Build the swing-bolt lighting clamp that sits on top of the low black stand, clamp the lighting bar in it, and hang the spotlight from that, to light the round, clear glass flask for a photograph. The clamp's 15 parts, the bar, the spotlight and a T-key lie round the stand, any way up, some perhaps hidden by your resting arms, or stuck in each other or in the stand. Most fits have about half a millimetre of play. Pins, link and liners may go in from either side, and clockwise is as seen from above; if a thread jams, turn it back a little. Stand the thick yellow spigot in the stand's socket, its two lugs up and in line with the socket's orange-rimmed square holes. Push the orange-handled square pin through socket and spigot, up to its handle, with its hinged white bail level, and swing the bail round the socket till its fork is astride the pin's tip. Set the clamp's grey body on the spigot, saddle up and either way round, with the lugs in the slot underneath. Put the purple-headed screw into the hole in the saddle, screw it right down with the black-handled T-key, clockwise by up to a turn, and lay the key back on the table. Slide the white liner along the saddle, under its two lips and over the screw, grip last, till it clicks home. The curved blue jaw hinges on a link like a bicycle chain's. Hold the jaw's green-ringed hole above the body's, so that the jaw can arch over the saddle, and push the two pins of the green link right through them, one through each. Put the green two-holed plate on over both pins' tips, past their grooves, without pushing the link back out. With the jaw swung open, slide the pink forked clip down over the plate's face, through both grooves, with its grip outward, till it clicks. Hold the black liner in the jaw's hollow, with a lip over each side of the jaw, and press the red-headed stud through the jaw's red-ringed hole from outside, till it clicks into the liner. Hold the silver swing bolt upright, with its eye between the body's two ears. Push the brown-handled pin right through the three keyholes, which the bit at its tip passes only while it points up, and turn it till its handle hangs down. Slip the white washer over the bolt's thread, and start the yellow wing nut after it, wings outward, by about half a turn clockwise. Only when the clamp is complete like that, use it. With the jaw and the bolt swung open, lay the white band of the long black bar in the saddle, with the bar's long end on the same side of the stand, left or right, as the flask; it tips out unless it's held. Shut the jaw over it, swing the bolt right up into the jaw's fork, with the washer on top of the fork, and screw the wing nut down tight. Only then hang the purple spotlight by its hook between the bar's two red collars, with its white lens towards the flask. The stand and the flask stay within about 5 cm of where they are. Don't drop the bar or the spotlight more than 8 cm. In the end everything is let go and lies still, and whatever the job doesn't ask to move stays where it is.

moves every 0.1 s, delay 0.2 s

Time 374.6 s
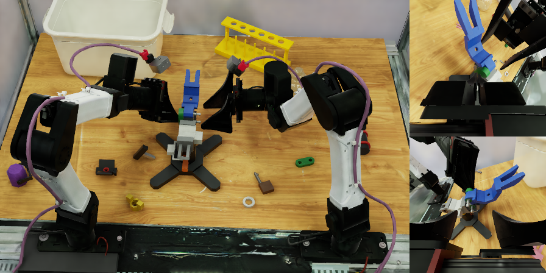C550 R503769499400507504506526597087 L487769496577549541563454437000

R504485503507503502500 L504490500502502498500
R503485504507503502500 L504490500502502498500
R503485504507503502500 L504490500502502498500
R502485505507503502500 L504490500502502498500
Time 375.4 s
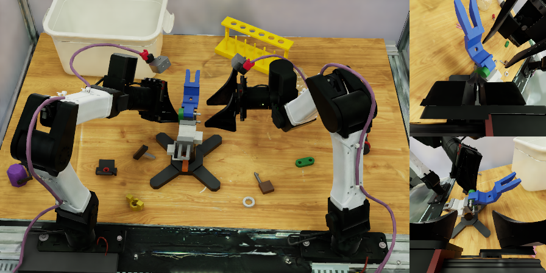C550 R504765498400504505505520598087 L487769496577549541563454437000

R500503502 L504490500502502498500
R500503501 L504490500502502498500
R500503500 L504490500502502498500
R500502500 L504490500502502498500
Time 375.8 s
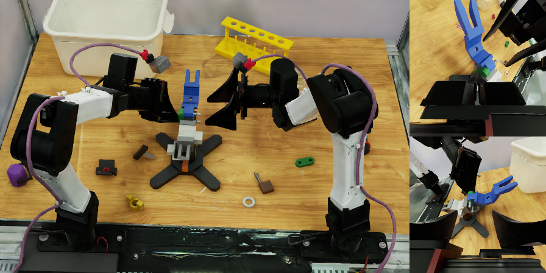C550 R505764499400504506507518598087 L487769496577549541563454437000

R500502500 L504490500502502498500
R500502500 L504490500502502498500
R500502500 L504490500502502498500
R500502500 L504490500502502498500
L504490500502502498500
L504490500502502498500
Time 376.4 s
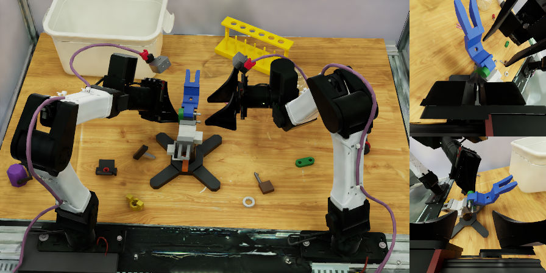C550 R505765499400504506507519598087 L487769496577549541563454437000

L504490500502502498500
L504490500502502498500
L504490500502502498500
R508503498501499493460 L504490500502502498500
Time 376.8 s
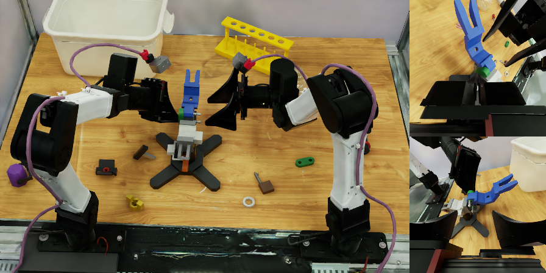C550 R505765499400505506507520598087 L487769496577549541563454437000

R517507496502497485460 L504490500502502498500
R525508493504496479468 L504490500502502498500
R528505490506494476495 L504490500502502498500
R529512484505492474500 L504490500502502498500
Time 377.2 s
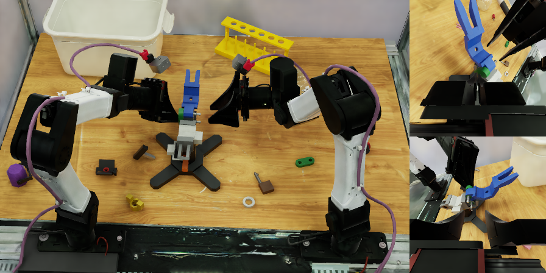C550 R508767500401515507509518598047 L487769496577549541563454437000

R531522480501492472500 L504490500502502498500
R533527477499492470500 L504490500502502498500
R535524476499492470500 L504490500502502498500
R535519476501491471500 L504490500502502498500
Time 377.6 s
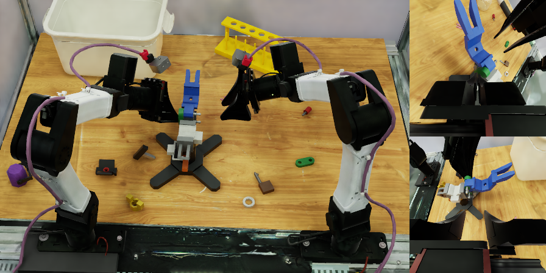C550 R517769499409541503507508599045 L487769496577549541563454437000

R535516477502491472500 L504490500502502498500
R535515478502491472500 L504490500502502498500
R535512480503492472500 L504490500502502498500
R534509482503492473500 L504490500502502498500
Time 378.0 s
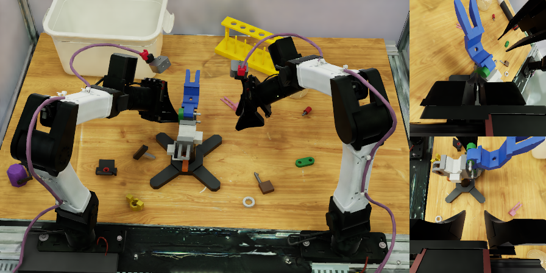C550 R527775495423564499502505600045 L487769496577549541563454437000

R533508483504492473500 L504490500502502498500
R533507484504492473500 L504490500502502498500
R531506484504491473500 L504490500502502498500
R531505485504491473500 L504490500502502498500
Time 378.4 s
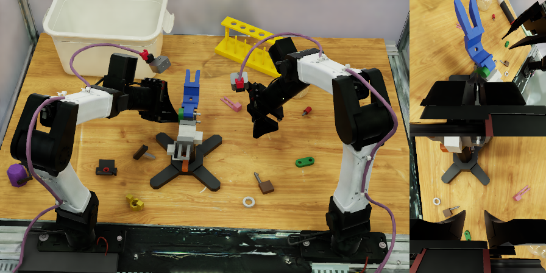C550 R536778492440580498499502600045 L487769496577549541563454437000

R531504486504492473500 L504490500502502498500
R532504487505492473500 L504490500502502498500
R533504487505492473500 L504490500502502498500
R534505487504492473500 L504490500502502498500
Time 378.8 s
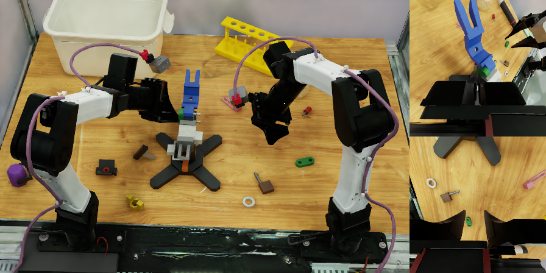C550 R546781489466594498491499600045 L487769496577549541563454437000

R535508484503493473500 L504490500502502498500
R536510483502493472500 L504490500502502498500
R536510482502493471500 L504490500502502498500
R535507484503493472500 L504490500502502498500
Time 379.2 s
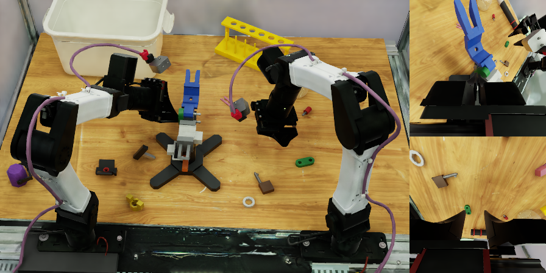C550 R554783488486599501485497599045 L487769496577549541563454437000

R533506486503494475500 L504490500502502498500
R528504489503495479500 L504490500502502498500
R522504492502496484500 L504490500502502498500
R516505493502496488500 L504491500502502498500
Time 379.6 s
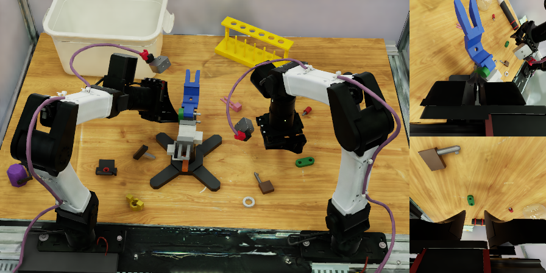C550 R563786485510599504479498598045 L487769496577549541563454437000

R512507493501497491500 L504490500502502498500
R509508494500497492500 L504490500502502498500
R506507496501497494500 L504490500502502498500
R506508496501497494500 L504490500502502498500
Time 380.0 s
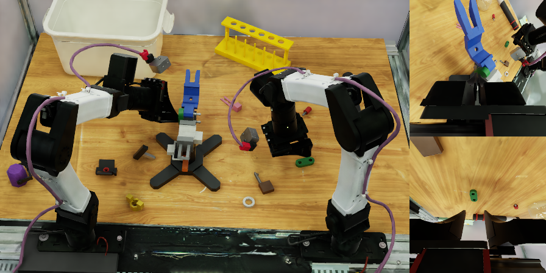C550 R567788484520598506477499597045 L487769496577549541563454437000

R506510495500497494500 L504490500502502498500
R505508494499497495500 L504490500502502498500
R502506495499497496500 L504490500502502498500
R501505495498498497500 L504490500502502498500
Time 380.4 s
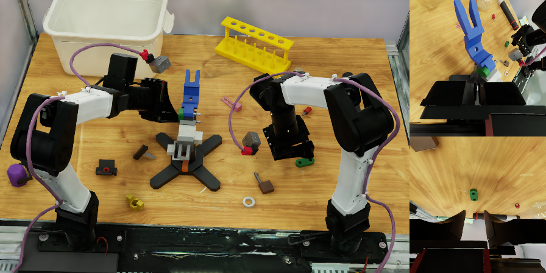C550 R568789484523597508476498597045 L487769496577549541563454437000

R501505495498498497500 L504490500502502498500
R501505494498498497500 L504490500502502498500
R501505494498498497500 L504490500502502498500
R501505494497498498500 L504490500502502498500
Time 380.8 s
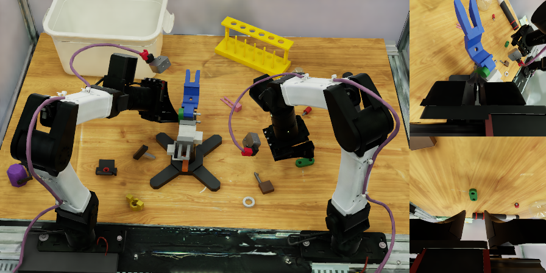C550 R568789484524597509475497597045 L487769496577549541563454437000

R502504496 L504490500502502498500
R502502498 L504490500502502498500
R502501498 L504490500502502498500
L504490500502502498500
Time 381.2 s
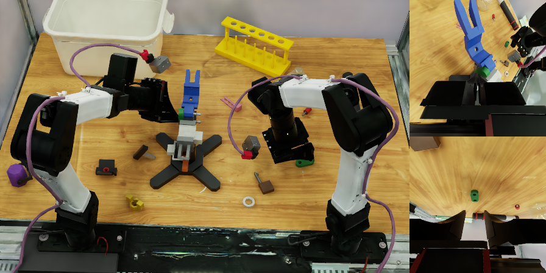C550 R568790483525597508474499597045 L487769496577549541563454437000

L504490500502502498500
R502509500 L504490500502502498500
R502516500500500499500 L504490500502502498500
R503521501 L504490500502502498500
R502520504 L504490500502502498500
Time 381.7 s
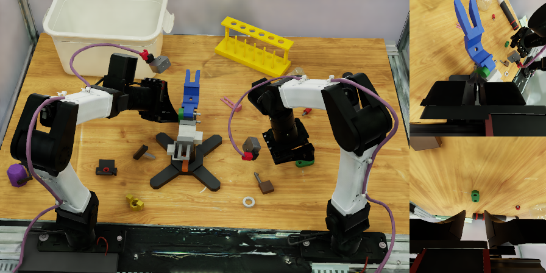C550 R569792482526596506473501596045 L487769496577549541563454437000

R500515507503501501500 L504490500502502498500
R500511508504501501500 L504491500502502498500
R501509507503501501500 L504490500502502498500
R501509506 L504490500502502498500
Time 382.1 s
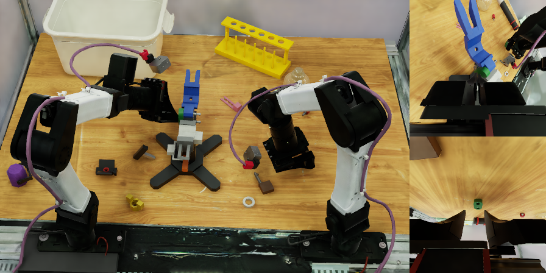C550 R569798482526596506473502596045 L487769496577549541563454437000

R502509505 L504490500502502498500
R502509505 L504490500502502498500
R502507504 L504490500502502498500
R501504504 L504490500502502498500
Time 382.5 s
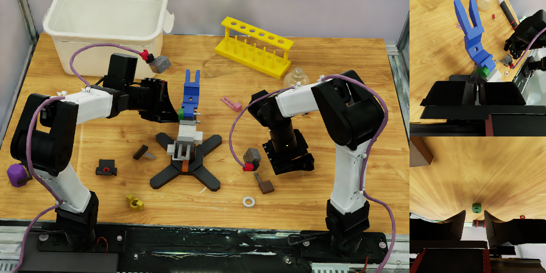C550 R570801482527596506473502596045 L487769496577549541563454437000

R501501504 L504490500502502498500
R501500504 L504491500502502498500
R501500503 L504490500502502498500
R502500503 L504490500502502498500
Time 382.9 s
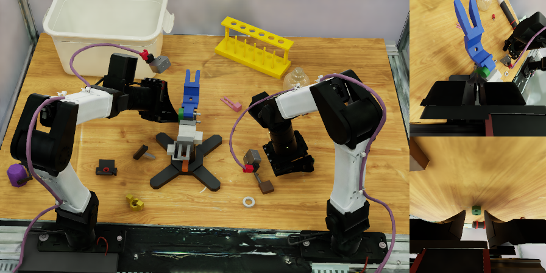C550 R570802482526596506473501596045 L487769496577549541563454437000

R502500503 L504490500502502498500
R501499502 L504490500502502498500
L504490500502502498500
L504490500502502498500
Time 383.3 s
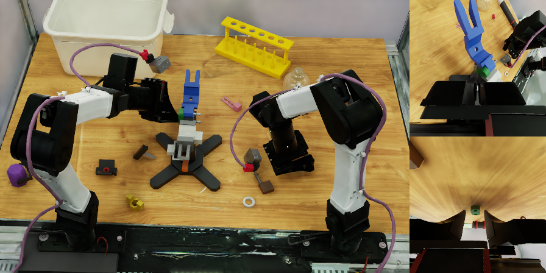C550 R570802483526596507474500596045 L487769496577549541563454437000

R499500500500500500460 L504490500502502498500
R499499500500500500460 L504491500502502498500
R499500500500500500468 L504490500502502498500
R499499501500500500478 L504490500502502498500
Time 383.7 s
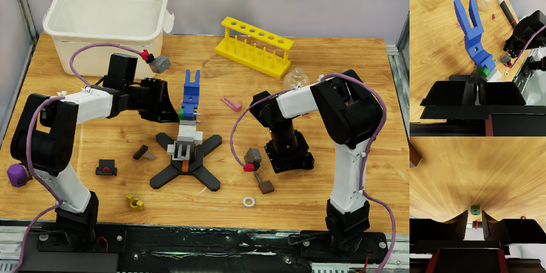C550 R570802483526596507474500596022 L487769496577549541563454437000

R499499501501500500478 L504490500502502498500
R499499501501500501478 L504490500502502498500
L504490500502502498500
L504490500502502498500
L504490500502502498500
L504490500502502498500
L504490500502502498500
L504490500502502498500
L504490500502502498500
L504490500502502498500
R497479500500500502490 L504490500502502498500
R494458500500501504490 L504490500502502498500
R483455503499502512490 L504490500502502498500
R474462504498503519490 L504490500502502498500
